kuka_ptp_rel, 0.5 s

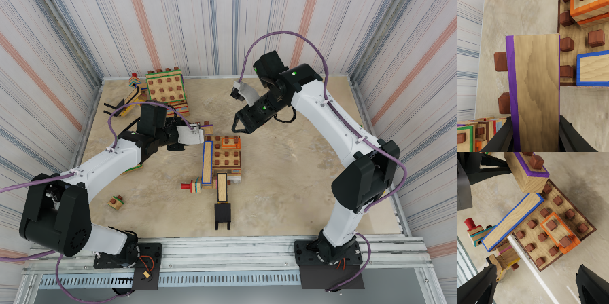R joints 29 104 106 -70 -27 -11, 325 -45 232, 7 55 -83, 71 -61 -35, 59. L joints -21 85 53 -10 18 70, 366 116 147, 56 -52 -64, -77 -5 -64, 32. Camera -113 -6 845, 49 0 -87, -2 -100 -1

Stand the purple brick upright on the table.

R: PTP_REL {A1 0.00, A2 0.10, A3 -0.06, A4 0.26, A5 0.13, A6 0.14}
R: GRIP(59.0)
L: PTP_REL {A1 -4.31, A2 1.13, A3 -2.80, A4 13.24, A5 2.95, A6 10.17}
L: GRIP(0.0)
